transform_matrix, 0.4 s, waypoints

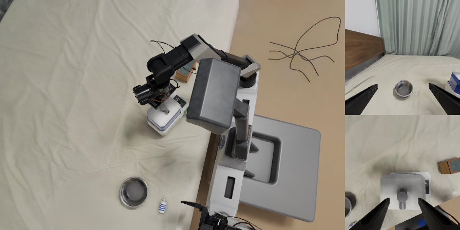R 327 -75 245, 3 2 -100, -45 -89 -3, 51. L 143 332 289, 96 0 -29, 1 -100 4, 94. Camera 207 206 1051, 7 -28 -96, -97 -26 0
right matrix: 0.895 -0.445 0.034 0.327 -0.446 -0.895 0.016 -0.075 0.024 -0.029 -0.999 0.245; gripper: 0.051
left matrix: 0.286 0.008 0.958 0.143 0.042 -0.999 -0.004 0.332 0.957 0.041 -0.287 0.289; gripper: 0.094

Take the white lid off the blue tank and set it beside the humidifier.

right matrix: 0.895 -0.446 0.008 0.324 -0.446 -0.895 0.008 -0.073 0.004 -0.010 -1.000 0.230; gripper: 0.050
